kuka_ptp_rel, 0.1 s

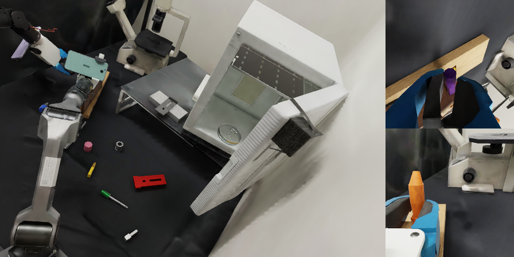R joints 40 140 -105 24 -23 116, 636 154 103, 89 43 -18, 43 -90 0, 21. L joints 9 113 -92 -25 44 54, 566 225 77, 63 -25 -73, 77 32 55, 15. Camera -174 -509 867, 74 13 -66, 47 -80 37

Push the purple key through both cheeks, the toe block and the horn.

R: PTP_REL {A1 0.35, A2 0.07, A3 0.02, A4 2.39, A5 -0.72, A6 -2.01}
R: GRIP(2.9)
L: PTP_REL {A1 0.03, A2 -0.02, A3 0.02, A4 0.00, A5 0.00, A6 0.05}
L: GRIP(11.0)
